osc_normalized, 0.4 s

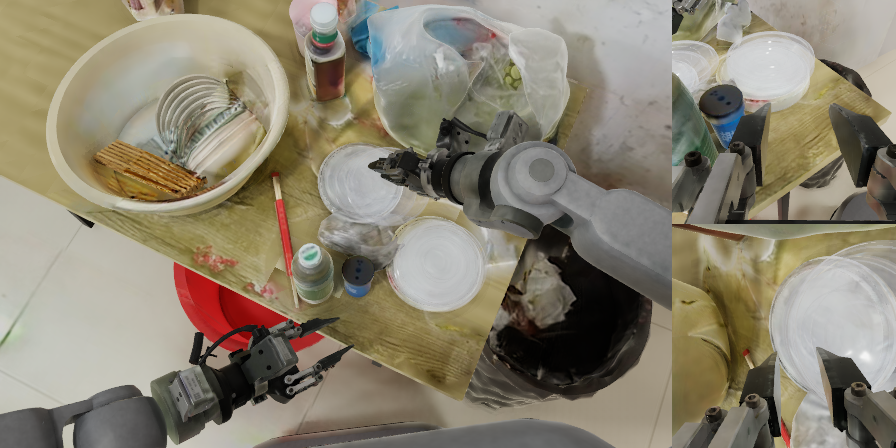R 498 -86 91, 45 49 -74, -30 -70 -65, 27. L 246 4 138, 35 -84 -41, -92 -39 0, 39. Camera 108 23 962, 34 -4 -94, -11 -99 0

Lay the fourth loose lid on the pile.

[-0.109, -0.273, 0.013, 0.329, -0.084, 0.056, 0.36, 0.000, 0.000, 0.000, 0.000, 0.000, 0.000, 0.09]
